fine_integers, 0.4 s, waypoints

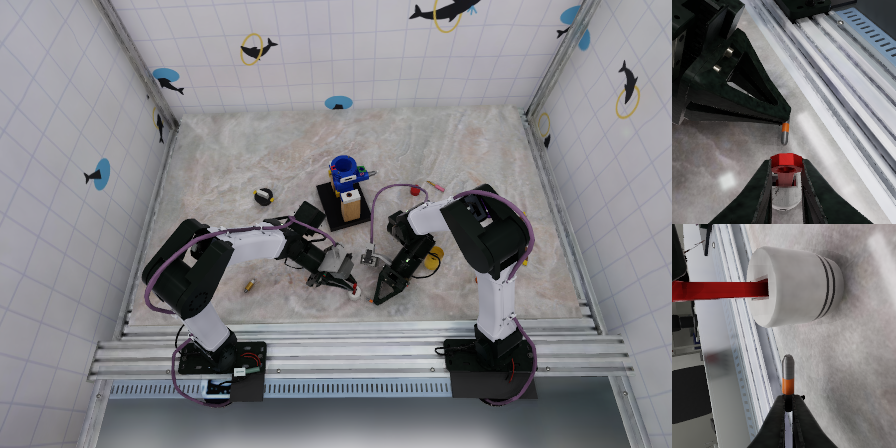R 129 -60 26, -64 59 -49, 43 -25 -86, 5. L 154 7 71, -38 -77 -51, -90 43 3, 15. Camera -174 2 945, 49 4 -87, 0 -100 -4
12918,-6024,2642,-18913,-9503,4281,497,15410,693,7149,11758,-18303,6366,1529

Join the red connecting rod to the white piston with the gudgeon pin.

12987,-5820,2701,-18838,-10000,4705,0,15468,646,7222,11740,-18339,6436,852
